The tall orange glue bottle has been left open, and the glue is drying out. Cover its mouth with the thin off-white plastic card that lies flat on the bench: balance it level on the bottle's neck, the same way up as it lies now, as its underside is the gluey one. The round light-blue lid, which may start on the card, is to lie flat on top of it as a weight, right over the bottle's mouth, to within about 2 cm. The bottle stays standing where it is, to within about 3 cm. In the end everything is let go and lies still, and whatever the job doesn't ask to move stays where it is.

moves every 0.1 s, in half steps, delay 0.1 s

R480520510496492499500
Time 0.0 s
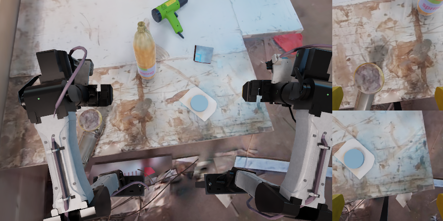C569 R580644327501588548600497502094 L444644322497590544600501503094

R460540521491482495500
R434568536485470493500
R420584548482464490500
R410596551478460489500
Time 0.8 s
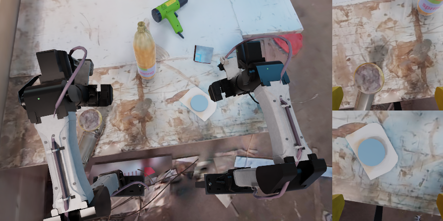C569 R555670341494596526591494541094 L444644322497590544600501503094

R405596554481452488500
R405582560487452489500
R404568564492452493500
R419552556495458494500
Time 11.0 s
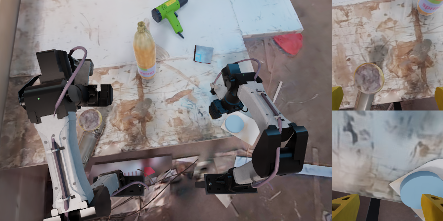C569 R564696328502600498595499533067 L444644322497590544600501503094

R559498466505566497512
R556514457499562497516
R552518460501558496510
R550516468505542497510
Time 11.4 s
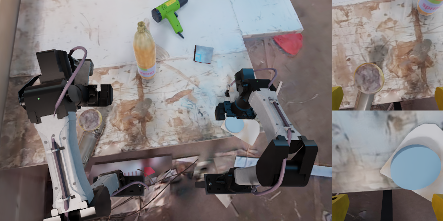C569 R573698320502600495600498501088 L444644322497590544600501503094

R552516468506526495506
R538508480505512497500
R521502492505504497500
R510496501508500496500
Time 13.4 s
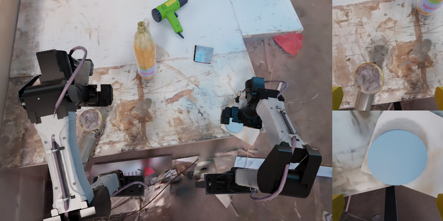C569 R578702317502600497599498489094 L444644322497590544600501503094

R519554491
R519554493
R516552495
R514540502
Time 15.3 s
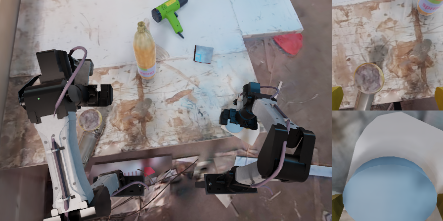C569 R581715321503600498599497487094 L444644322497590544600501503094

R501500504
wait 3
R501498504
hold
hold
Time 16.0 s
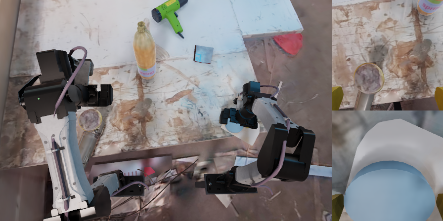C569 R581715321503600498599497487094 L444644322497590544600501503094

hold
hold
R500500500500502500477
R500500500500502500477
R500500500500500500488
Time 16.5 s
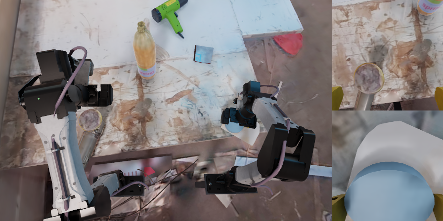C569 R581715321503600498599497487080 L444644322497590544600501503094

R500500500500500500491
R500500500500500500491
R500500500500500500491
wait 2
R500486500500502500490
R500470500500506500490
R509460497500508500490
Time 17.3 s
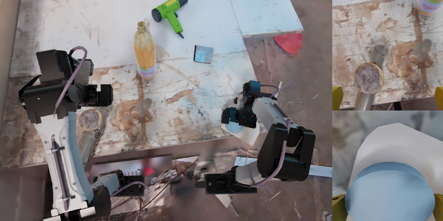C569 R582713322503600498599497486080 L444644322497590544600501503094

R521454494502510501490
R536466492504512499490
R550478493506514500490
R550500488504512499490
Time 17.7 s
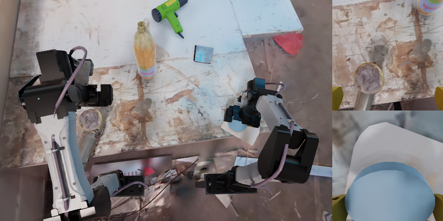C569 R585710321503600497598496479080 L444644322497590544600501503094

R542516488503508499490
R524526489500504500490
R510538480496504501490
R501536471492502504490
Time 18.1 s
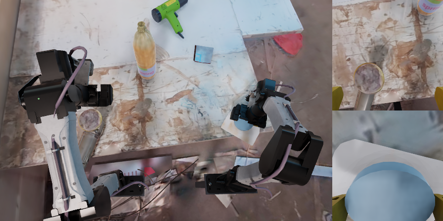C569 R591711323504600501597496474080 L444644322497590544600501503094

R499526468491500503490
R500516473493500502490
R499514477493500502490
R499514477493500502490
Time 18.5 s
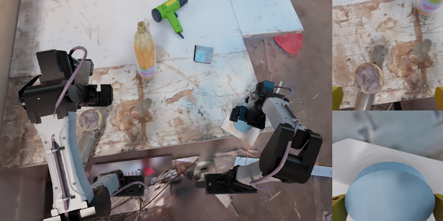C569 R591713322504600500597496474080 L444644322497590544600501503094

R499514477493500502490
R500514475493500502490
R499514477493500502490
R499514477493500502490
R499514477493500502490
R499514477493500502490
R500514475493500502490
R500512479
R502508488
R503506490
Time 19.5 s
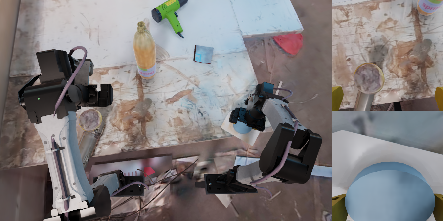C569 R590714320503600498596496474080 L444644322497590544600501503094

R503506490
R500504492
R500504492
R500504492
R500504492
R500504492
R500504492
R500504492
R500504494
hold
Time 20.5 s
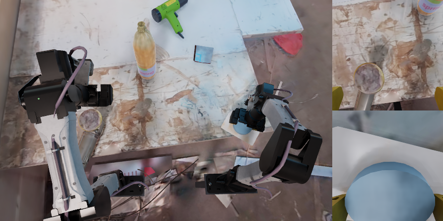C569 R590714319503600497596496474080 L444644322497590544600501503094

hold
hold
hold
R502500501502500501515
R502498501502500501515
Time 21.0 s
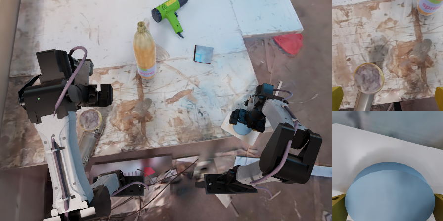C569 R591715319503600497596496474084 L444644322497590544600501503094

R499498502500500500510
hold
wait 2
R497482501
R499468502
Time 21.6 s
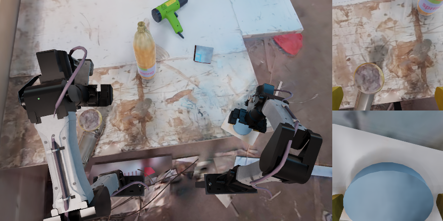C569 R591715319503600497596496474094 L444644322497590544600501503094

R500444506
R504422520509500499500
R509416524513504511500
R510420522515510526500
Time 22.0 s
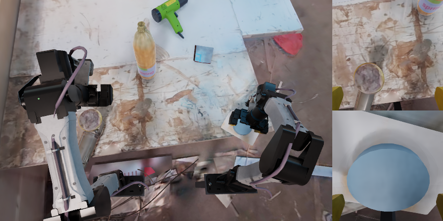C569 R591708317501600491596497474094 L444644322497590544600501503094

R513428512516520541500
R510432507521524553500
R512444502526530557496
R513452500533534556500
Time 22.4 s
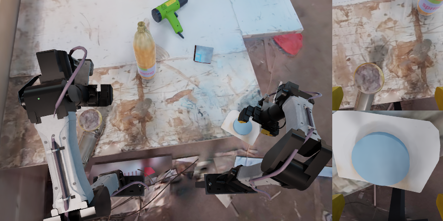C569 R595699313478597496589519458092 L444644322497590544600501503094

R513462498536538553494
R513468498541540551500
R513476493544544547495
R508482488544544547500
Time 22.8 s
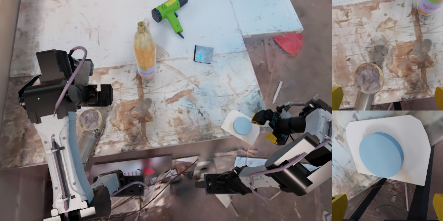C569 R601697309457588519568545442085 L444644322497590544600501503094

R510482488546546540500
R513482492550546535500
R517486493554548529494
R522486496556550522494
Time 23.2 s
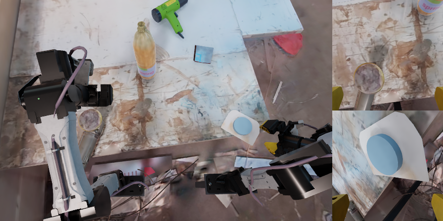C569 R603697303451573548539567437081 L444644322497590544600501503094

R524492497558552516494
R526496498558552514500
R523504499559552512495
R525510501562552509500
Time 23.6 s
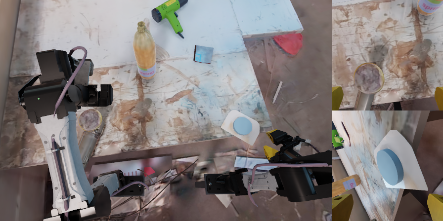C569 R607701300464554576515584447074 L444644322497590544600501503094

R517518505565550506495
R516520509566548502500
R511522512563542501495
R511522512557538499500
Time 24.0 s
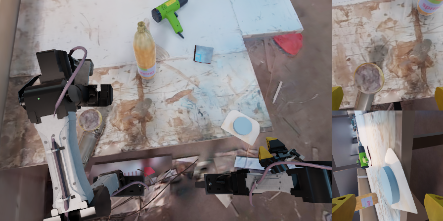C569 R608710300484530594502595470067 L444644322497590544600501503094

R494518519542520499500
R476512524527504500500
R466500527518492497489
R457494529513484498489
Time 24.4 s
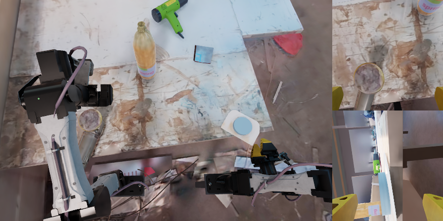C569 R604716303487516598501599484060 L444644322497590544600501503094

R462490526511486499487
R470490522509488497492
R483488514508494500500
R497486510508498502500
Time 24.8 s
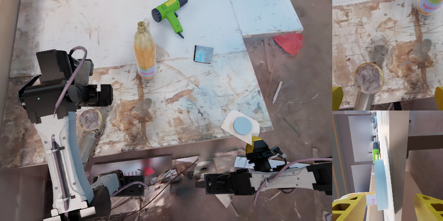C569 R598717306478515596504599485048 L444644322497590544600501503094

R505488506506502500500
R505488506506502500500
R505488506506502500500
R505488506506502502500
R505488506506502502500
R505488506506502500500
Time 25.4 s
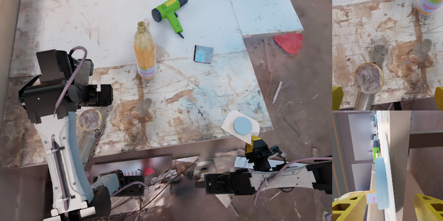C569 R598717306478515596503599485048 L444644322497590544600501503094

R505488506506502500500
R505486506506502500500
R503486505506502500500
R503486505506502500500
R505486506506502500500
R505486504506502500500
R505486504506502500500
R507488504507502498500
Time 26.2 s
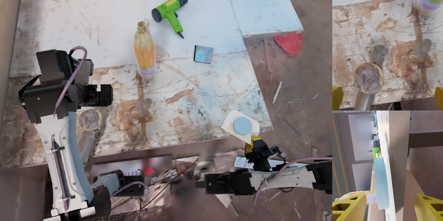C569 R597716306478515596502599485048 L444644322497590544600501503094

R509490505508502496500
R509490505507502498500
R511490506507502498500
R511490506507504498500
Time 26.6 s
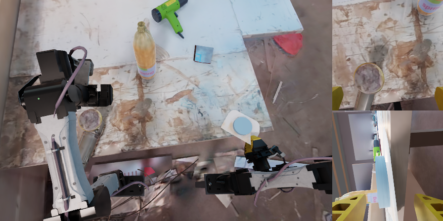C569 R597716306478515596502599485048 L444644322497590544600501503094

R511490506507504498500
R509488505506504500500
R507486504506502502500
R505486504506502502500
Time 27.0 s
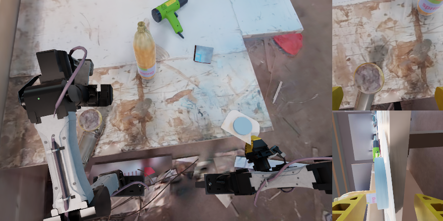C569 R597717306478515596503599485048 L444644322497590544600501503094

R507488504506502500500
R509490505508502496500
R511490506507502498500
R511490506507504498500
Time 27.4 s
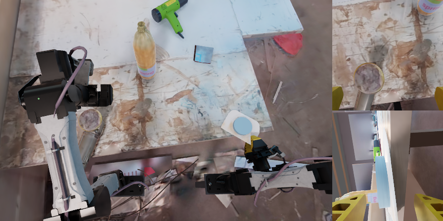C569 R597716306478515596502599486048 L444644322497590544600501503094

R513490506507504498500
R509488505506504500500
R507486504506502502500
R507486504506502502500
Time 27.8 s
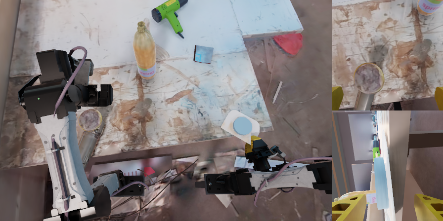C569 R597717306478515596503599486048 L444644322497590544600501503094

R507488504506502500500
R511490506508502496500
R511490506508502496500
R511490506507502498460
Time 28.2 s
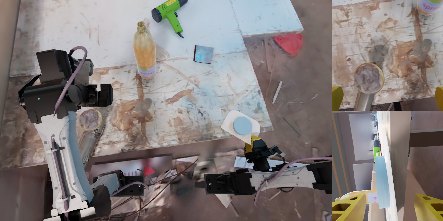C569 R597716306478515596502599486048 L444644322497590544600501503094

R511490506507502498460
R511490506507504498476
R511490506507504498495
R507492504
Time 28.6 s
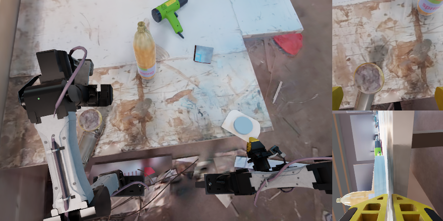C569 R598716306479512597502599488002 L444644322497590544600501503094

R503496503
R501496503
R501482503
R501470503
